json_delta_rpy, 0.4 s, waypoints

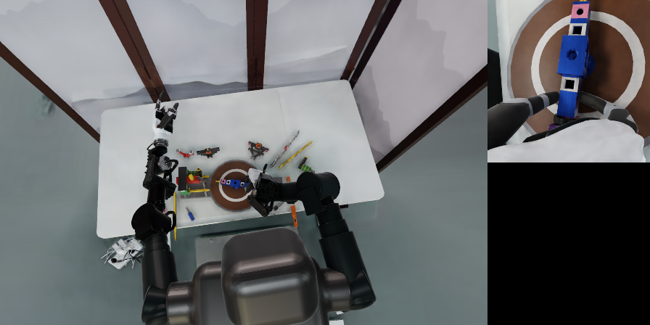R 401 1 45, -18 52 -83, 96 -10 -27, 19, tips -29 133 183, -35 169 191, -34 130 137, -57 133 135, -75 133 133. L 678 258 292, 57 -42 71, 79 52 -32, 92, tips 55 103 187, 57 208 184, 48 129 136, 70 130 131, 89 132 128. Camera 40 19 1244, 36 -2 -93, -8 -100 -2

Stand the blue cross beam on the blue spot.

{"right": {"position": {"x": 1.1, "y": -1.3, "z": -4.6}, "rotation": {"roll": 1.1, "pitch": -0.8, "yaw": -1.7}, "grip": 0.00, "thumb": {"thumb_x": -0.1, "thumb_y": -0.5, "thumb_z": 0.3}, "index": {"index_x": -0.2, "index_y": 0.9, "index_z": 0.2}}}
